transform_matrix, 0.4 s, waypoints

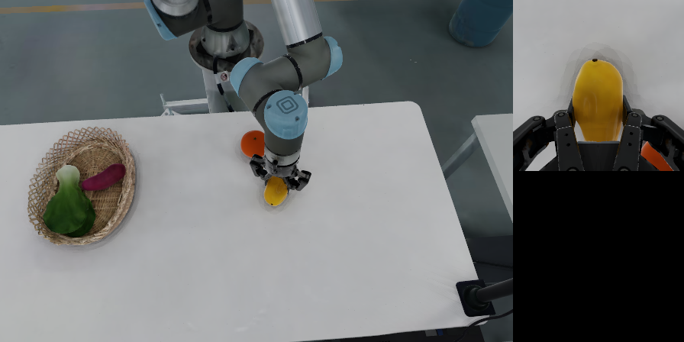R 415 337 28, 0 0 -100, 2 -100 0, 52. Camera 801 438 864, -43 -18 -89, -38 92 0
matrix: 1.000 0.020 0.001 0.415 0.020 -1.000 0.004 0.337 0.001 -0.004 -1.000 0.028; gripper: 0.052

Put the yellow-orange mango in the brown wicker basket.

matrix: 1.000 0.021 0.000 0.415 0.021 -1.000 0.003 0.336 0.000 -0.003 -1.000 0.071; gripper: 0.012
